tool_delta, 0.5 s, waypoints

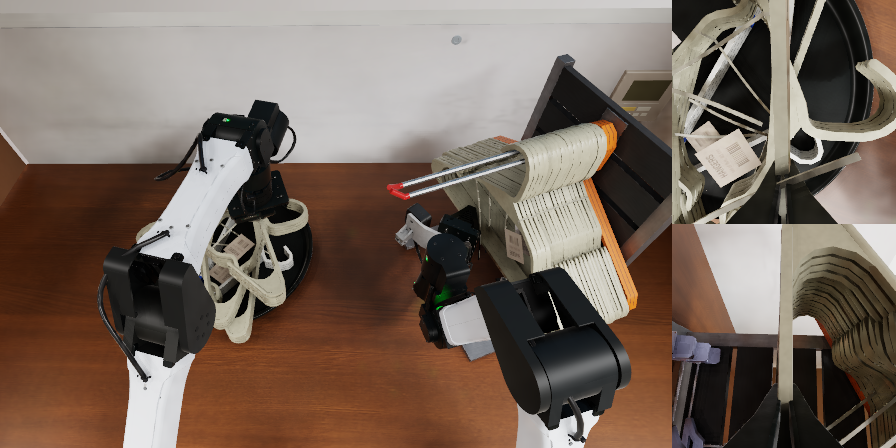R 237 622 492, 49 1 87, -1 -100 2, 6. L -153 637 502, -11 97 22, 93 3 35, 4. Camera 779, -1 80 60, 100 1 0

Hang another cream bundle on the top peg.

R500500500500500500494 L501500494499502500496
